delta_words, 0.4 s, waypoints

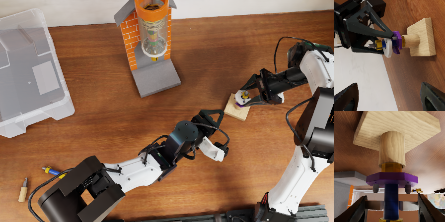R 253 798 364, -70 71 -5, 10 3 -99, 48. L 145 761 276, 71 33 62, -25 94 -22, 60. Camera 893, 0 93 37, 100 0 0

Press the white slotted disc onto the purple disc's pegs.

R right 5 down 5 away 1 cw 1 close 11 L right 0 tipaway 0
